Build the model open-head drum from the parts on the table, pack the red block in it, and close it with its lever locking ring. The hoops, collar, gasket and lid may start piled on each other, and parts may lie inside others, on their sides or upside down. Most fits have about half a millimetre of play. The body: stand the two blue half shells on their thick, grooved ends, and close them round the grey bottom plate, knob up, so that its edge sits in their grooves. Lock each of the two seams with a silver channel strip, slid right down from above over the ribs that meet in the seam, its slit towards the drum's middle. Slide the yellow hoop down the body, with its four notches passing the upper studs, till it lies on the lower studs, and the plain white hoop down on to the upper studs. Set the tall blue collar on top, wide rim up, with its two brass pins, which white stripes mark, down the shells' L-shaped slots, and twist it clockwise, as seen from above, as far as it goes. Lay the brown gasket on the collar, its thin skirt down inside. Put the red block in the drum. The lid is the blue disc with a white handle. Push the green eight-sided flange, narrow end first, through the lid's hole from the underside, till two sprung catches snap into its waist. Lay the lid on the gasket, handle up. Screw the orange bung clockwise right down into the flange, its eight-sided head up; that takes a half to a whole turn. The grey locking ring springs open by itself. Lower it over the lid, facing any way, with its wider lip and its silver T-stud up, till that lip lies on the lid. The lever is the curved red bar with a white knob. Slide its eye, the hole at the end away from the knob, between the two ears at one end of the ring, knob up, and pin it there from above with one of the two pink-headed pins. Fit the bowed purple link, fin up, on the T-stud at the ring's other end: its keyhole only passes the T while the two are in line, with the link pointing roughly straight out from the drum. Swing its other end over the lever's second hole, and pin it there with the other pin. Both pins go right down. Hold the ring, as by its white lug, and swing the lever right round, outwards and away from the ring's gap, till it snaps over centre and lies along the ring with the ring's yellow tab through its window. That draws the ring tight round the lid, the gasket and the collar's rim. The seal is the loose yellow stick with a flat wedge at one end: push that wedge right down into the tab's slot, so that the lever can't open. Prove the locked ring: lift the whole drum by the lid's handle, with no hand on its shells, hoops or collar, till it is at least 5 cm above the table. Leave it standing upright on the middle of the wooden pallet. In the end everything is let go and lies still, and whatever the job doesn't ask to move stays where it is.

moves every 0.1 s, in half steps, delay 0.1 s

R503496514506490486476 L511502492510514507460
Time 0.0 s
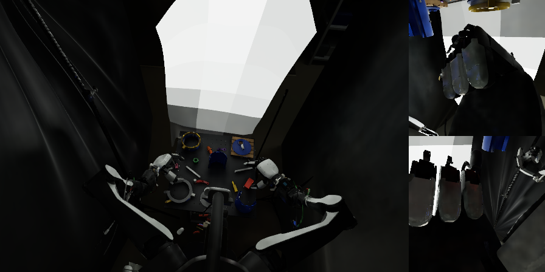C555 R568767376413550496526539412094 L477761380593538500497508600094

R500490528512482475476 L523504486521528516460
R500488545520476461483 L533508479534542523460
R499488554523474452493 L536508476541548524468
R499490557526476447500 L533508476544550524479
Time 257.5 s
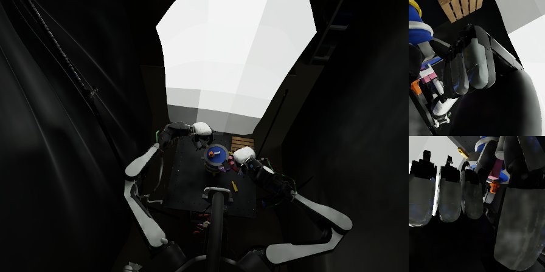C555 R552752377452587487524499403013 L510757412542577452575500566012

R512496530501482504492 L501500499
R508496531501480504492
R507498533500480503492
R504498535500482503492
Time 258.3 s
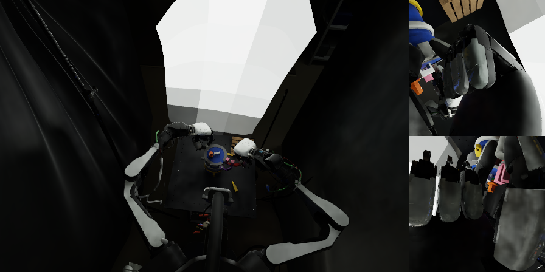C555 R554752387458587474552500415013 L510757412542577452576500565012

R487500532497480503492
R484500532497478503492 L500500503
R480500531497480503492 L500502503
R478500529499480501492
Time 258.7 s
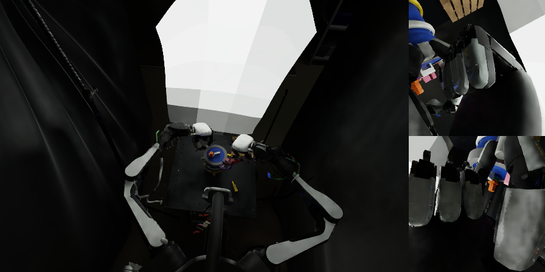C555 R553752393462587468564500423013 L510757412542577451576500565012

R474500528499478501492
R471502528497478500492
R470502527497478500492
R467500524500476500492
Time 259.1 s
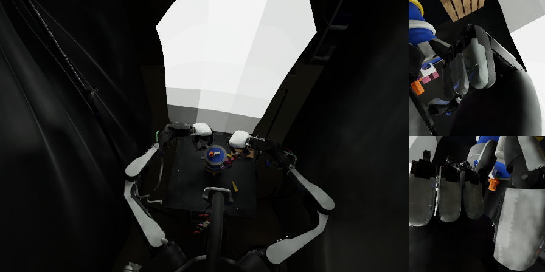C555 R549751399467586463575500433013 L510758412541577451577500564012

R466500522500476500492
R467500518499480499492
R469500514499482499492
R473500510500484500492
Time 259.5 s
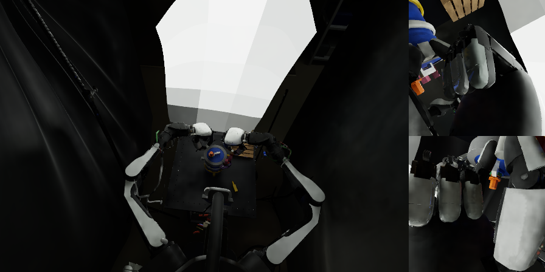C555 R544751402472587458583500445013 L510758411541577451577500564012

R483502505500492500492
R487502504500494500492
R487500504500492500492
R484500504500490500492
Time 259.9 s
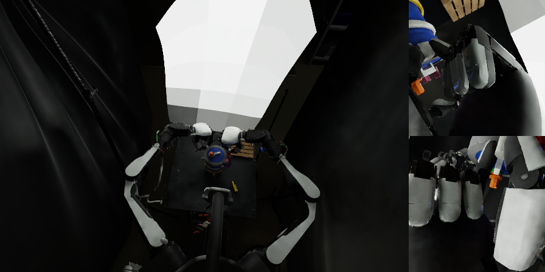C555 R540751404475587457587500451013 L510758411541577451577500564012

R483500503499488499492
R486502503499490499492
R491502503
R493500501
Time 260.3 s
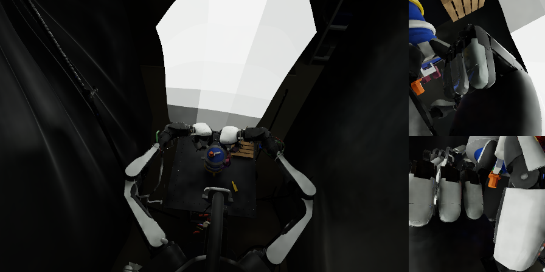C555 R539751404479587455590499456013 L510758411541577451577500564012

R493498501
R493498501
R493498501
R494500500
R496500501
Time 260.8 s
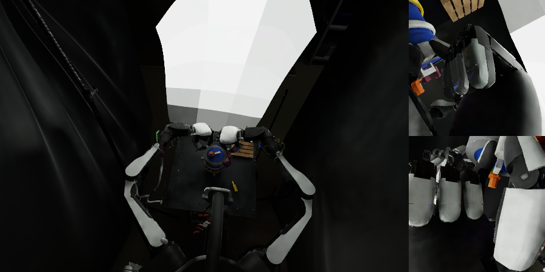C555 R539751404479587455590499456013 L510758412542577451576500565011

R496500501
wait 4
R497498500501500501525 L501500499500500500525
R499498499501500501525 L500500500500500500525
R499498499500500500517 L500500500500500500517
R506502494497500500511 L499498499499500499512
R509504497499500499507 L497498500499500499509
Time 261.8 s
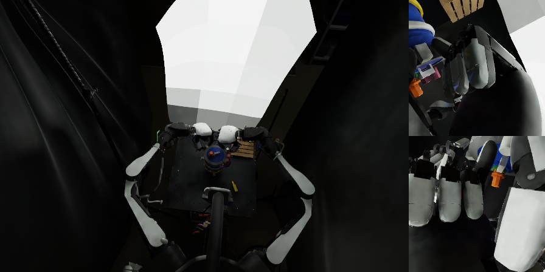C555 R537751405478587456590501456023 L510758412542577451576500565022

R511502500499502499506 L497498500500500500507
R508502500499502499505 L497498500500498500506
R507502499500500500505 L497498500500498500505
R506502500 L497500500500500500505
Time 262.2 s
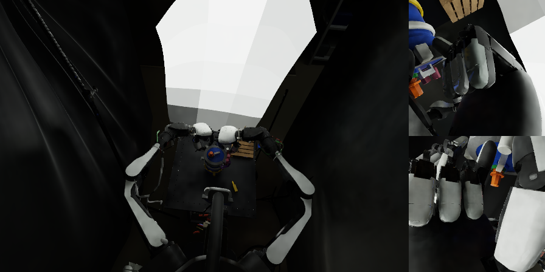C555 R537751404478587455590501457026 L510758412542577451576500565025

R504500501 L500500500
hold
hold
hold
R501478499 L493478507500500500540
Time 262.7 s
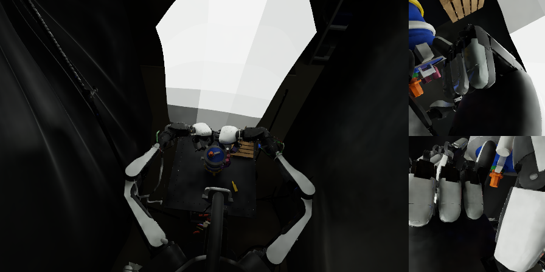C555 R537751404478587455590501457026 L510758412542577451576500565026

R501454499 L486456514500500500540
R504432487516498487500 L476430504499490490534
R504420476534498478500 L466418491497478483520
R500434458554492475500 L451440464499462482513
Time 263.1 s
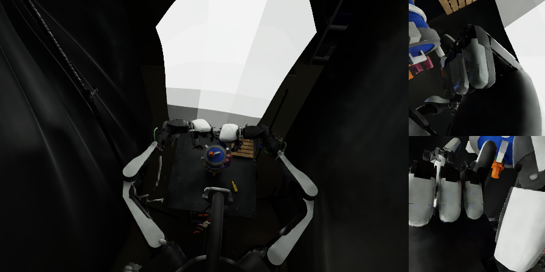C555 R539743403483590459589497455026 L508749412546574451573499568057

R499452450565488475500 L448462444502452482509
R502494451557488481500 L454480425504446487507
R503528455544490485500 L458484415506442492505
R505542470521496493500 L468482411510438496505
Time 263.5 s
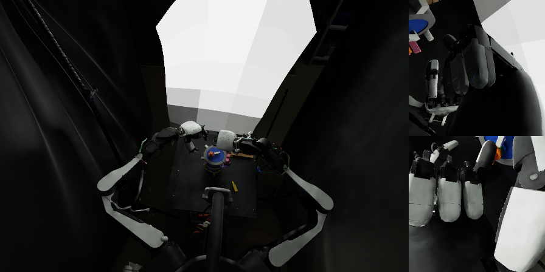C555 R537736396498600494592500461026 L501742405565569469550491586064

R504540484507498499500 L475480406513436499500
R503522497 L485478405511442500500
R503508500 L495478404507446499500
L505480417501462496500
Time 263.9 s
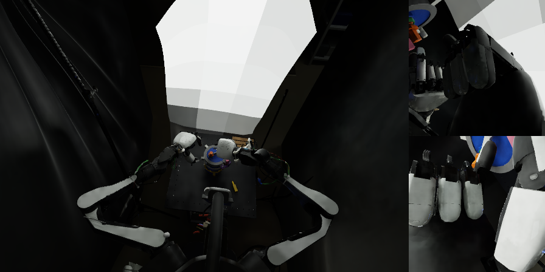C555 R538742393500600501593500462026 L498738392573569500515484598064

L512484432499476496500
L512490461499490496500
L503496486
hold
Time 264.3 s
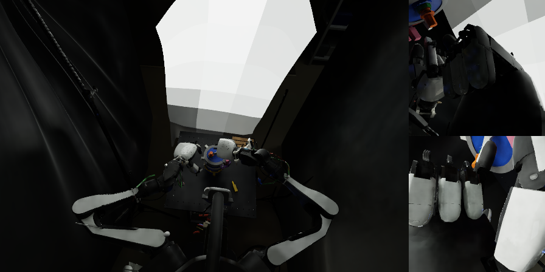C555 R538742393500600501593500462026 L500736380574567509502485599064

L496500501
hold
hold
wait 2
R500500500500500500477
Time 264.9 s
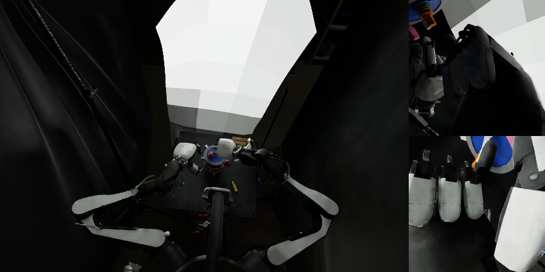C555 R538742394500600501593500462026 L500736380574567510501485599064

R500500500500500500477
R500500500500500500485
hold
hold
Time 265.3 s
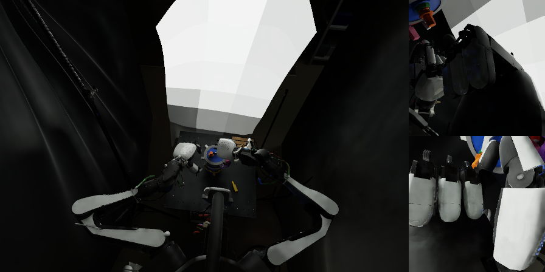C555 R538742394500600501593500462005 L500736380574567510501485599064

hold
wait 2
R500510500
R500520500
R503526500
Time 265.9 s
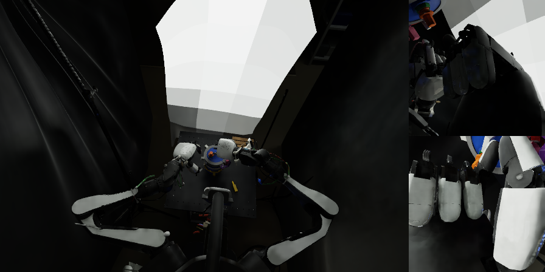C555 R538743394500600501593501462004 L500736380574567510501485599064

R506526500497502500500
R504518499
R503514497
R503512494
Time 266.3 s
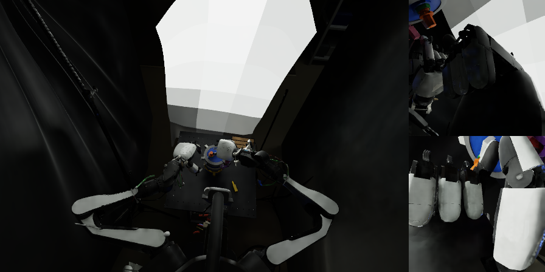C555 R538745395499600503592502462004 L500736380574567510501485599064

R503512494
R504512493
R503512494
R504512496
R503510494
R501506496
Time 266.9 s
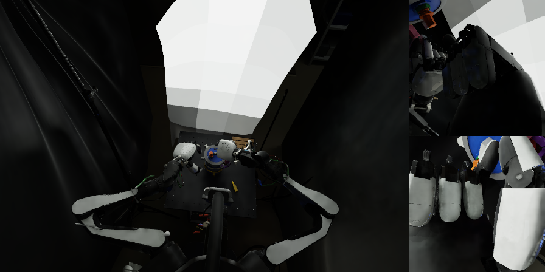C555 R539746395499600502592502461004 L500736380574567510501485599064

R499508496
R499510496
R499508496
R500508494
R500508494
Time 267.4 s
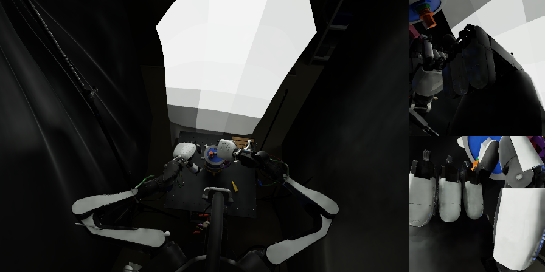C555 R539746395499600502592502461004 L500736380574567510501485599064

R500508494
R499508496
R500508494
R500508494
R500508494
R496484493499498499530 L506478514509510494500
R493460493499498499530 L512456530516520487500
R513438476513502499523 L505446537516536487500
R531422466530508499514 L494446537516546490500
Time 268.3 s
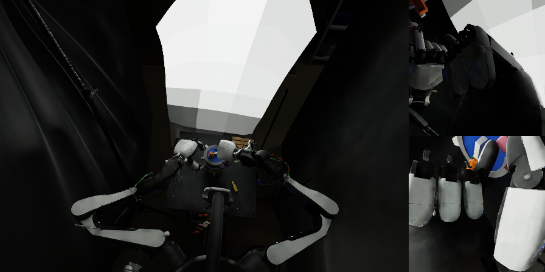C555 R539745392501600499592498461018 L502731383578562506510478597064

R533458428544504499509 L476472527500546500500
R528500400550500499507 L459506521490542515500
R504538378541484499506 L459520515471536522500
R488548380535470496505 L463530514461530532500
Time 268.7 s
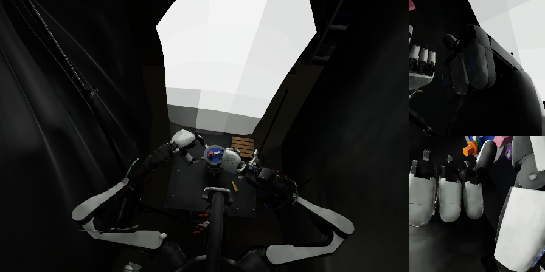C555 R543741379504597524592506462025 L499726386577561481539479590064

R492554412530466499500 L490530521460518548500
R502562436530460496500 L520516526461510552500
R520578461538448490500 L561492527480498554500
R531598469538442493500 L586478522494490554500
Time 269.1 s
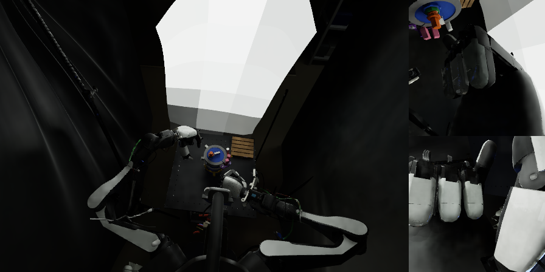C555 R542752364501590543599507485026 L495731391555573459544516588064

R546616475537442495500 L590476518509484550500
R548626472535442496500 L583478516517478543500
R533612482523458500500 L559486515519480531500
R510588496510476504500 L539492512517484523500
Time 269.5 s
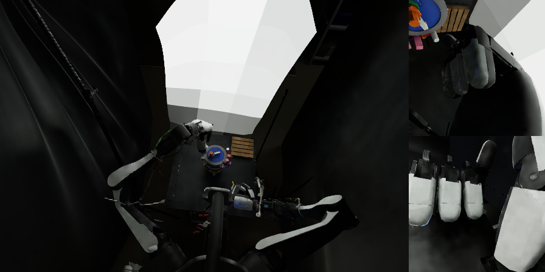C555 R552772359490579561598497520026 L508727396538588471523522595064

R486546511506490509500 L521500502508492511500
R479524515504496510500 L509502497503498506500
R481504513503498509500
R484494510504498507500
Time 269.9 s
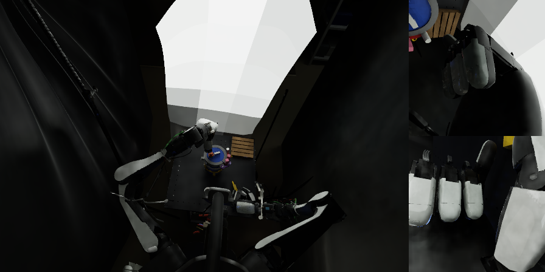C555 R553783360485578561597498526026 L512727397534592478516518597064

R487486507506498506500
R490486507504498504500
R489486506503498506500
R489484506503498506500
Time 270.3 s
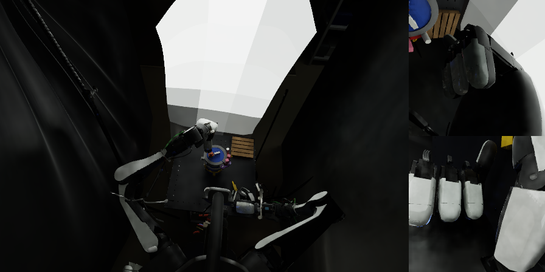C555 R552784360485578561596498526026 L512727397533592478516518597064

R493488504
R497494503
hold
hold
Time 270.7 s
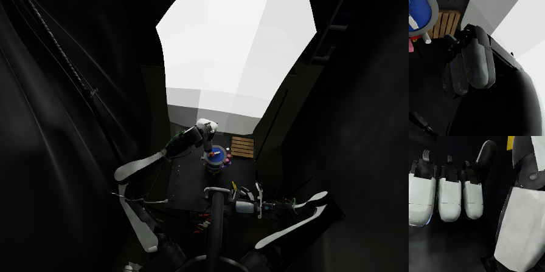C555 R551783360483577562596500527026 L512727397533592478516518597064

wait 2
R497508506
R494516511501502501500
R493522513
R491526508
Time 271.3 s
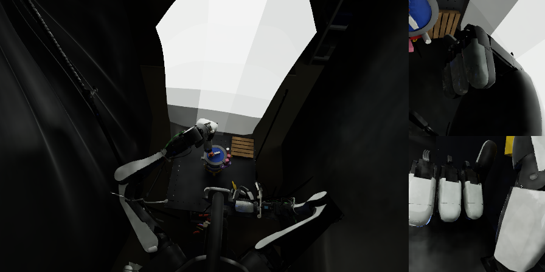C555 R551784362483576563596500527026 L512727397533592478516518597064

R494522506
R496516504
R499510501
R499506501
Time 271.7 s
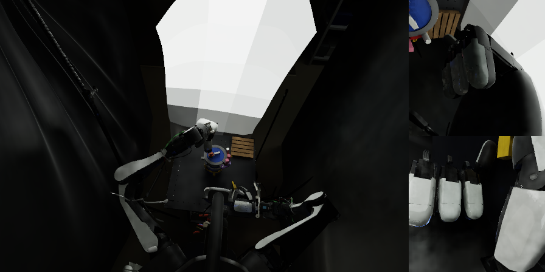C555 R550787363483576563596500527026 L512727397533592478516518597064

hold
hold
hold
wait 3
R500502500499500499471
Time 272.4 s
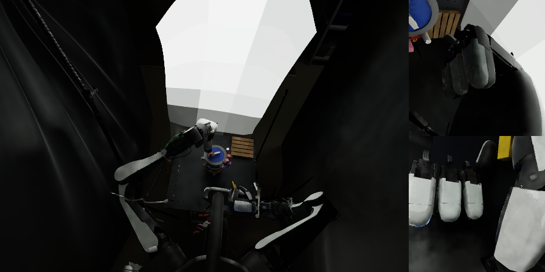C555 R550787363482575563596500527026 L512727397533592478516518597064

R500502500499500499471
R499500499500500500483
R499500496500498500491
R500498497500498500491
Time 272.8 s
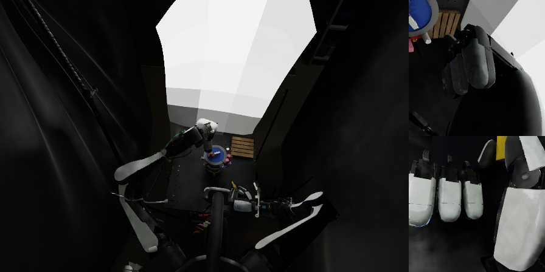C555 R550788363483576563597500526014 L512727397533592478516518597064

R500498500500500500491
hold
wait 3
R500476500
R501454499
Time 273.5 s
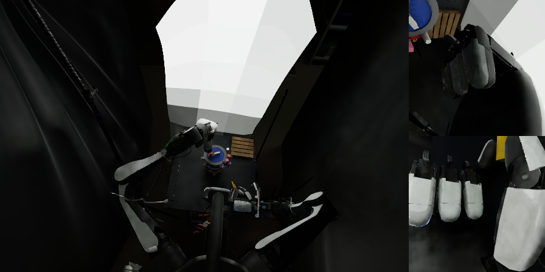C555 R550787363483576562596500526013 L512727397533592478516518597064

R504420524503514497491
R508398551506526494491
R511386568499546490491
R513384571493558487491
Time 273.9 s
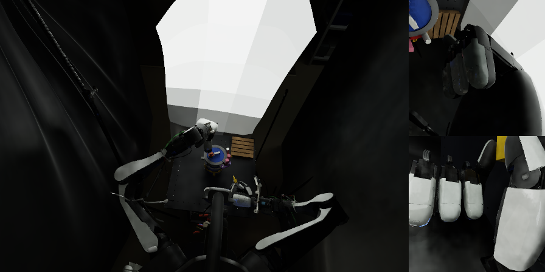C555 R550775368493577563599497514013 L512727397533592478516518597064

R509398544477556491491
R505416517467552498491
R506434500462544498491
R502448487453540504491
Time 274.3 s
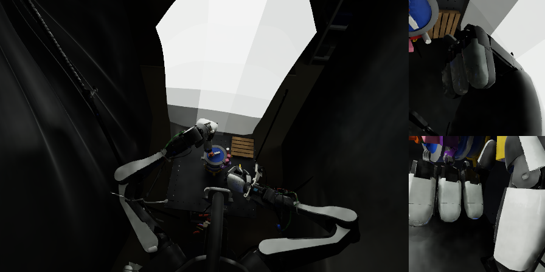C555 R553759376519587546597490478013 L512727397533592478516518597064

R510452493448538507491
R520452506446538508491
R527450524443538508491
R529446538443536508491
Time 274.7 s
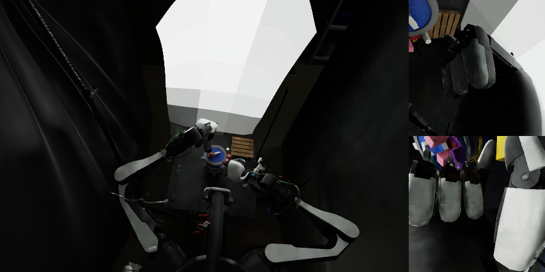C555 R556752374522597504588482457013 L512727397533592478516518597064

R518438550440530514491
R507434555439524518491
R484432558439514523491
R467432558440506528491
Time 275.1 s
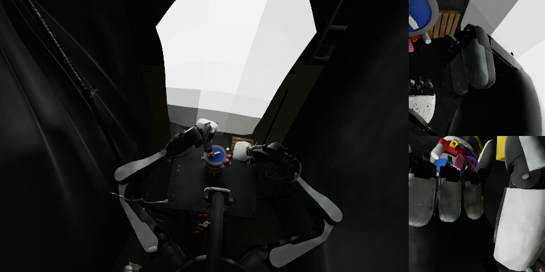C555 R561742381509591460581470450013 L512727397533592478516518597064

R444442557446498536491
R429450559450494543491
R415474564463492553491
R405492571474492562491
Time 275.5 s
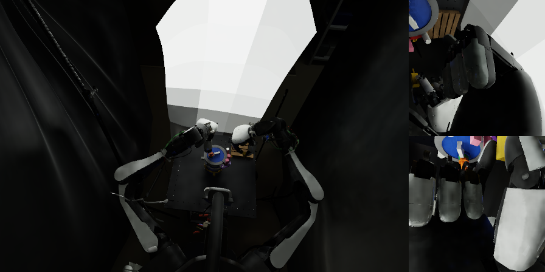C555 R554733390492575435588474460013 L512727397533592478516518597064

R424524557483498548491
R449546542491502531491
R476550518494504511491
R493542501
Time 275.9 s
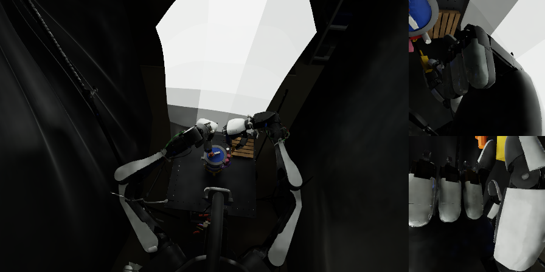C555 R543737399476565428593494464013 L512727397533592478516518597064

R499528501
R500518503
R500508503
R500502503
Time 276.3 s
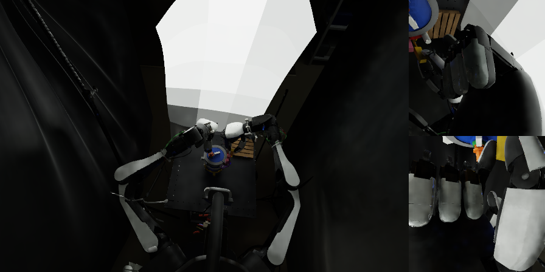C555 R543742398476564427593494464013 L512727397533592478516518597064

hold
hold
hold
hold
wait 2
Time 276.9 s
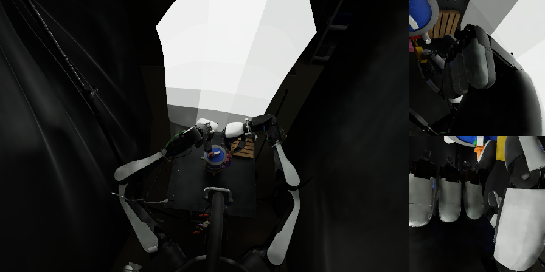C555 R543742399475564427593494463013 L512727397533592478516518597065

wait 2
R500502503499498501491
R500506503499498504491
R500510503
R496516499
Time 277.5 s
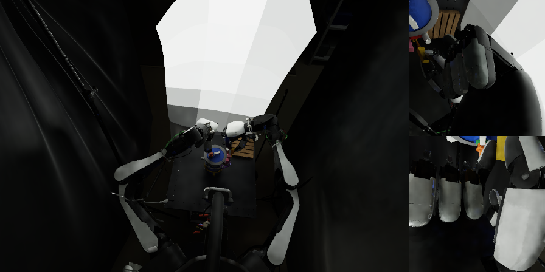C555 R543743400474564428593496463013 L512727397533592478516518597065

R496516499
R496516499
R499520499
R500522500
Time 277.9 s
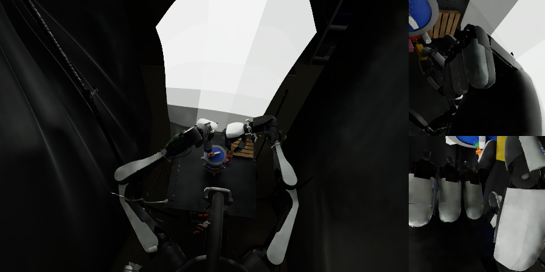C555 R543745399474563427593497464013 L512727397533592478516518597065

R497520500
R497514500
R499508501
R499506501
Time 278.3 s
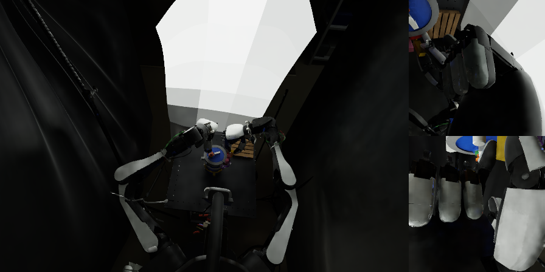C555 R543747399474563427593497464013 L512727397533592478516518597065

R497506500
R497504500
R499504501
R500500500
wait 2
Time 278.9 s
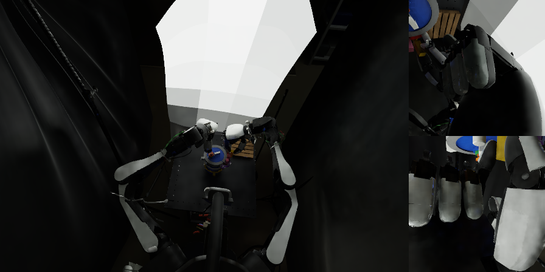C555 R543747399474563427593497464013 L512727397533592478516518597065

hold
hold
R500500500500500500520
R500500500500500500520
R501500501500500500515
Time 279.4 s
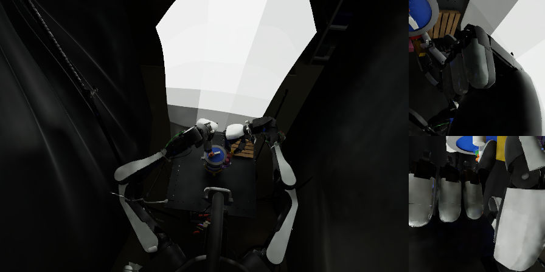C555 R543747399474563427593497463015 L512727397533592478516518597065

R500500500499500501509
R499500499499500501507
R499500499500500500506
R500500500500500500505
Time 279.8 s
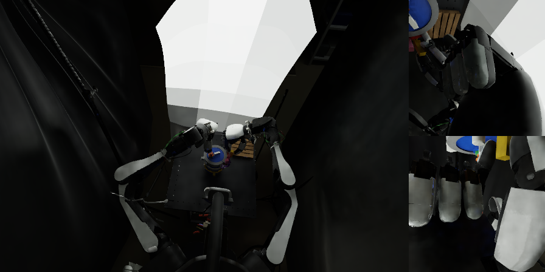C555 R543747399474563427593497464021 L512727397533592478516518597065

hold
hold
hold
hold
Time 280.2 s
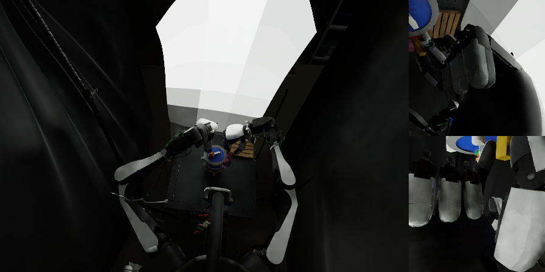C555 R543748399474563427593497464022 L512727397533592478516518597065

R504478510500500500509 L474496508494500500500
R505458520501500501509 L450492515487498498500
R501460518507496504507 L415490522475502491500
R490464513511492511506 L384490530465504487500
R479472487525478517505 L378490536465500478500
